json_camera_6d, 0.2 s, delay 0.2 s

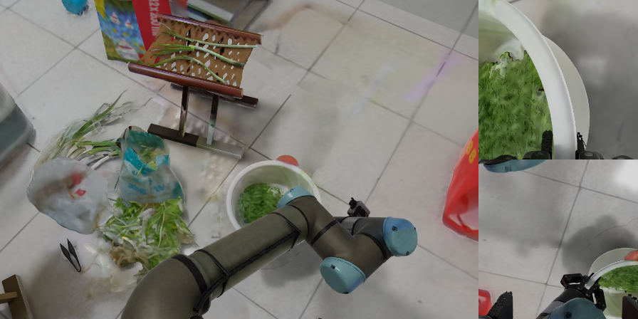R 175 286 655, 18 3 98, -94 -29 18, 87. L 175 187 1050, -44 12 89, 65 72 23, 17. Camera 1139, 0 -49 -87
{"right": {"position": [0.175, 0.286, 0.655], "rotation": [-0.288, 0.957, 0.020, -0.940, -0.287, 0.183], "gripper": 0.087}, "left": {"position": [0.175, 0.187, 1.050], "rotation": [0.617, -0.682, 0.393, 0.652, 0.723, 0.229], "gripper": 0.017}}

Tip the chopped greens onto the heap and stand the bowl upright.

{"right": {"position": [0.175, 0.286, 0.655], "rotation": [-0.288, 0.957, 0.020, -0.940, -0.287, 0.183], "gripper": 0.088}, "left": {"position": [0.163, 0.186, 1.040], "rotation": [0.634, -0.672, 0.383, 0.655, 0.730, 0.198], "gripper": 0.000}}
